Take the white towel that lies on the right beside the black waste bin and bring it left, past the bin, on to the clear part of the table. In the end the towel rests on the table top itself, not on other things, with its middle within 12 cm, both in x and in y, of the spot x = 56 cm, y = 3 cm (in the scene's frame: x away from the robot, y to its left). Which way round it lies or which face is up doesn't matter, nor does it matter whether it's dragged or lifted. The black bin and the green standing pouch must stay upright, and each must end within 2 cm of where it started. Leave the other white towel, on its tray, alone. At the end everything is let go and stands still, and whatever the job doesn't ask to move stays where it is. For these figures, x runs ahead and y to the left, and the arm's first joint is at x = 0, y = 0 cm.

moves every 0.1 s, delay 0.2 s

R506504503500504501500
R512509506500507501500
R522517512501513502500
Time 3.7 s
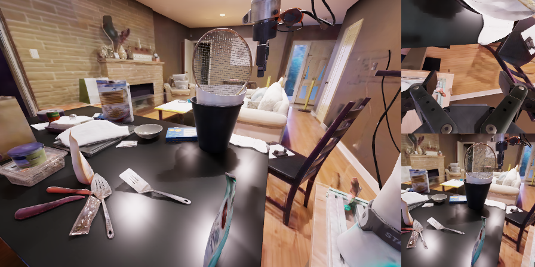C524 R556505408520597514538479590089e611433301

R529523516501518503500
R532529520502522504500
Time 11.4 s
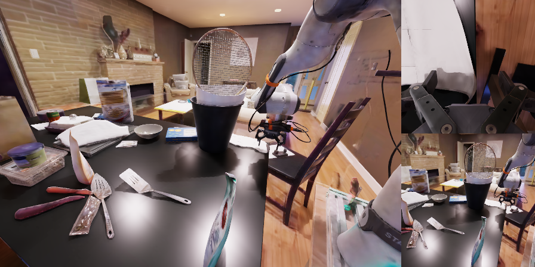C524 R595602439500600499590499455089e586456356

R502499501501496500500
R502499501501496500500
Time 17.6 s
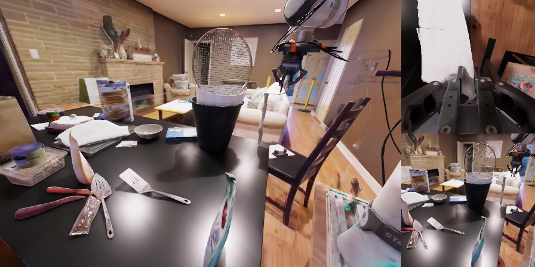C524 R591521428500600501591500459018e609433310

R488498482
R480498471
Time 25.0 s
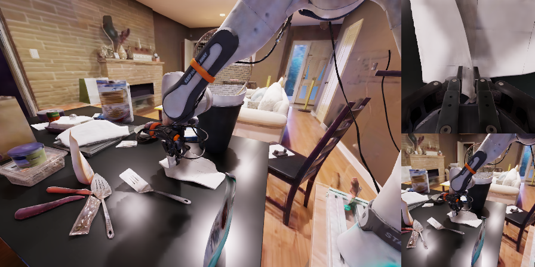C524 R474593385501600499587499450018e557457338

R499509505
R499509505
R499509505
R499509505
R499509505
R499508504
R499506503
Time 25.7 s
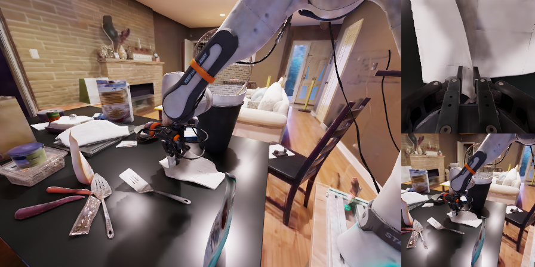C524 R474594385500600499587499450018e557458338

R499502502
hold
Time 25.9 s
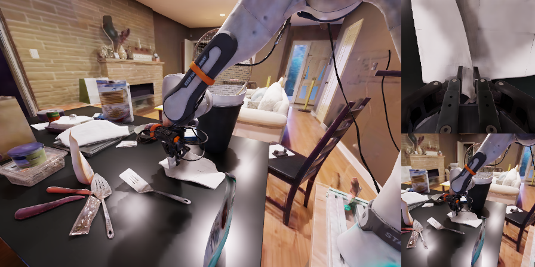C524 R474595385500600500587500450018e556458338

R500498501
R500498500
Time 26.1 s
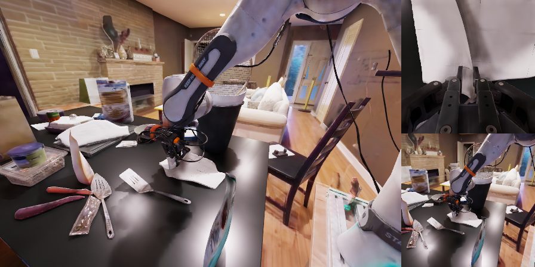C524 R474596386500600500586500450018e556459339

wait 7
R500498500500501500540
R500498500500501500540
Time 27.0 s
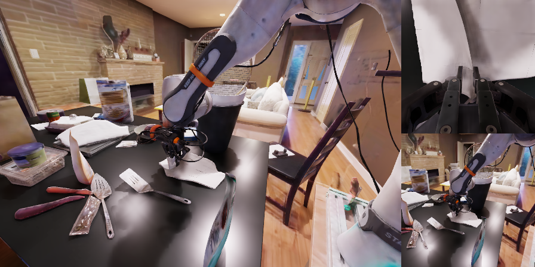C524 R474596386500600500586500450018e556459339

R501497500500501500540
R501497499500500499540
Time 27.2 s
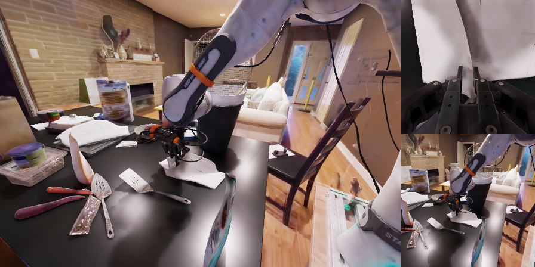C524 R474596386500600500586500449023e556459339

R502495499500500499540
R502494499500500499540
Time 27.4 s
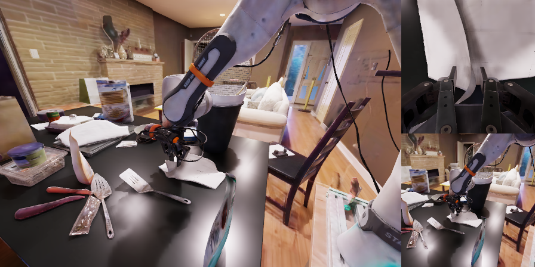C524 R473595386500600500586500449041e556459339

R503487499500500499534
R505481498500500499525
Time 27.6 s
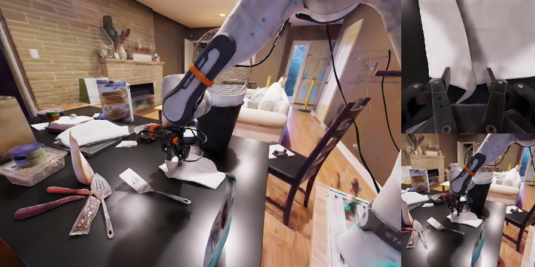C524 R473595386499600500586501449059e556459339

R508468496500500499516
R511457494499500498507
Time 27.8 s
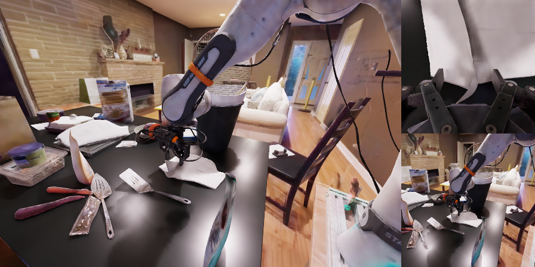C524 R472594386499600501586501449077e556459338

R518447488
R524441483498500498500
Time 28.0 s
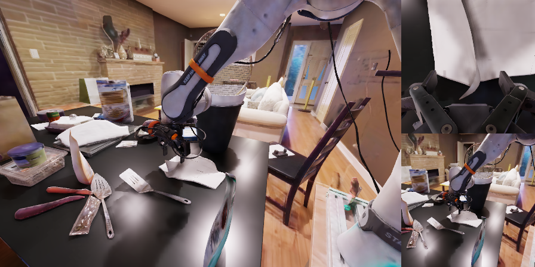C524 R472591387498600502586502449089e557457337

R530444476497500498500
R534449471497500498500
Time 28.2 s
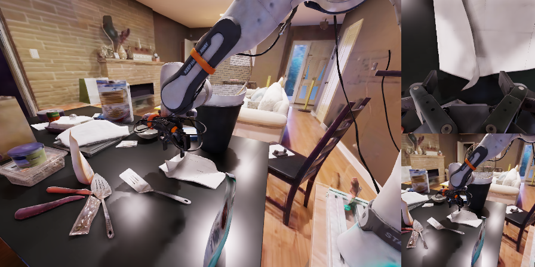C524 R472584388499600502586503449089e559454335

R534461470496500498500
R532471471496499498500
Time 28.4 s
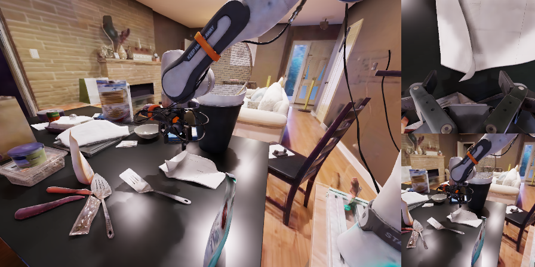C524 R473577387499600503586503449089e562451333

R526484476496499499500
R520492481496499499500
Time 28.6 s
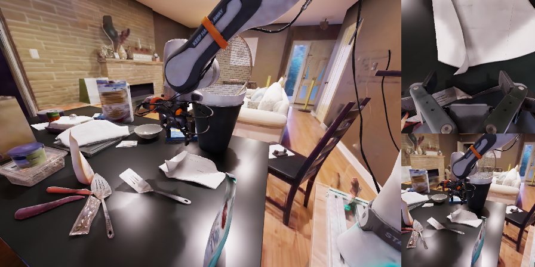C524 R477569384499600503586502448089e567446329

R515498485496498499500
R511499487496498499500
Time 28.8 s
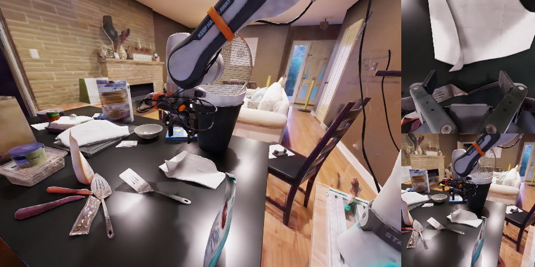C524 R480567383499600503585502448089e570444327

R509499489496498499500
R508499489497498499500
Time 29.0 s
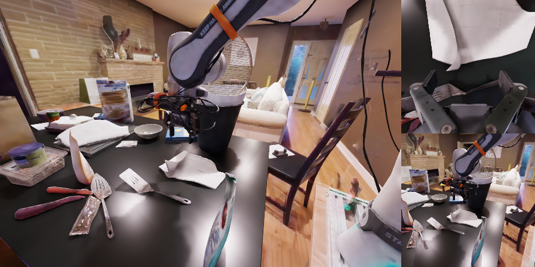C524 R481567382499600503585502448089e571443326

R508499489497498499500
R508499489497498499500
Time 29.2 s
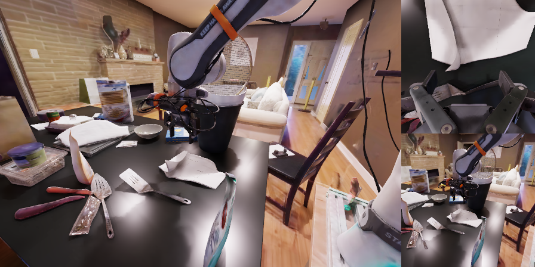C524 R481567382500600503585502448089e571443326

R508499489497498499500
R508498490497498499500
R508498491497499499500
R506497493
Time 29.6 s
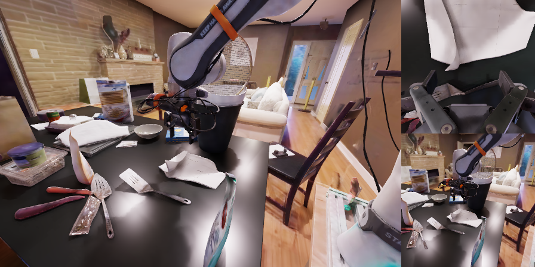C524 R481567381500600503585502448089e571443326

R505497495
R505498496
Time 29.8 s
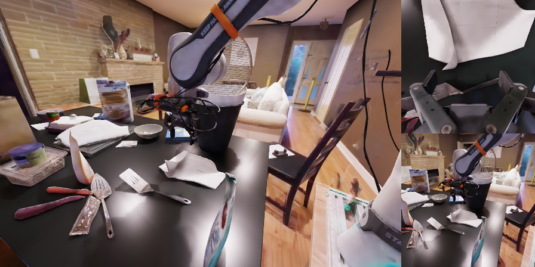C524 R482567380500600502586501448089e571443325

R504498496
R504498497
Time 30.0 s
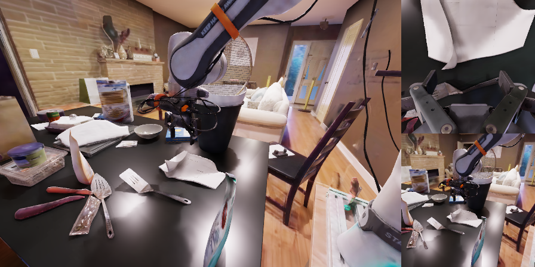C524 R482567380500600502586501448089e571443325

R504498497
R504498497
R504498497
R504498497
R503498497
R503498499
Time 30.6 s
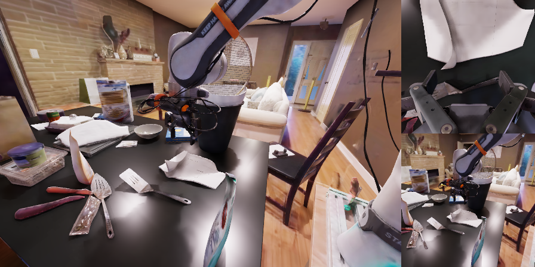C524 R482567380500600501586500448089e571443325

R502499499
hold
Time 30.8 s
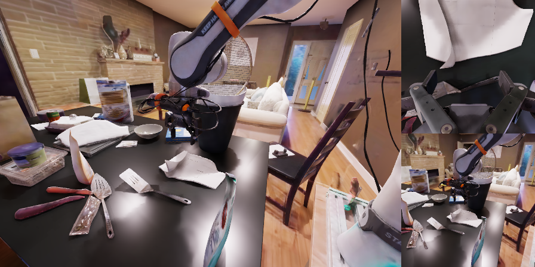C524 R482567379501600501586500449089e572443325

hold
hold
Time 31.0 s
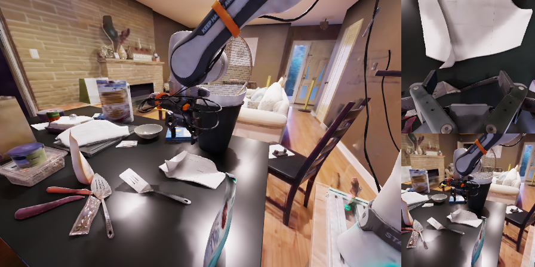C524 R483566379501600500586500449089e572442325

hold
hold
hold
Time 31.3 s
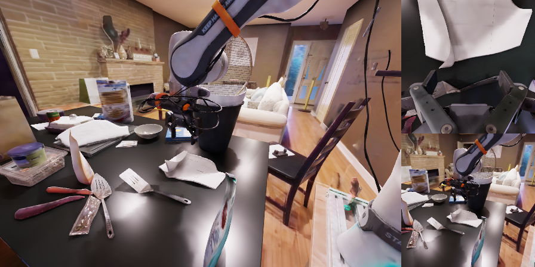C524 R483566379501600500586500449089e572442325

hold
hold
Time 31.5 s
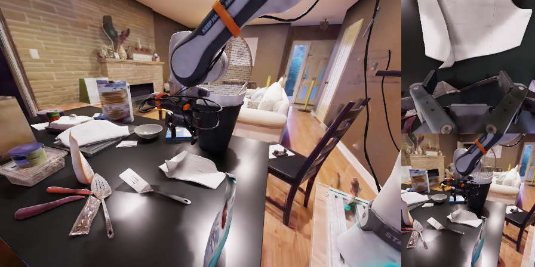C524 R483566379501600500586500449089e572442325

hold
hold
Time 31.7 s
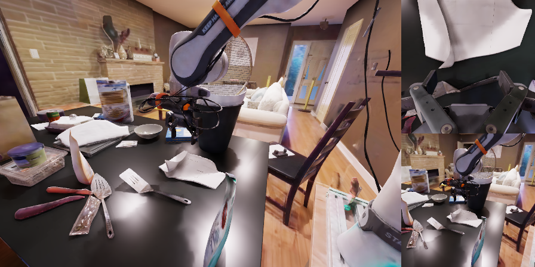C524 R483566379501600500586500449089e572442325

hold
hold
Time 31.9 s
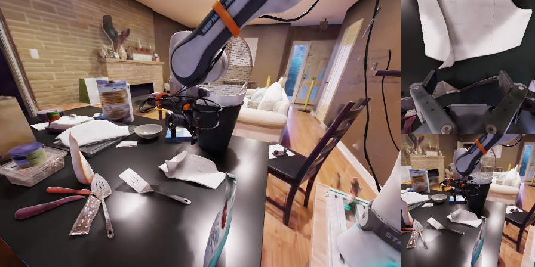C524 R483566379501600500586500449089e572442325

hold
hold
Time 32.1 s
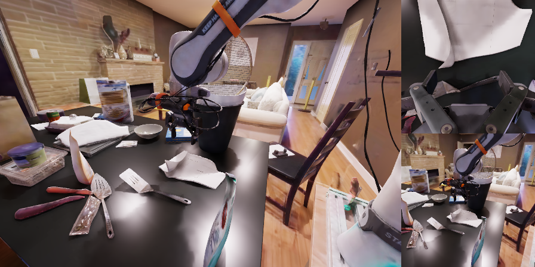C524 R483566379501600500586500449089e572442325

hold
hold
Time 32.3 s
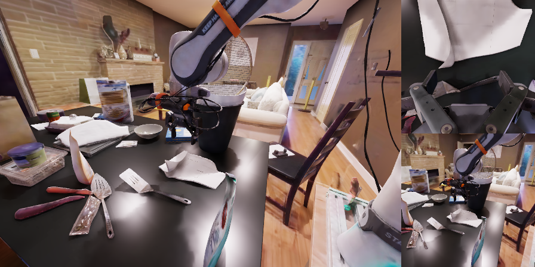C524 R483566379501600500586500449089e572442325

done
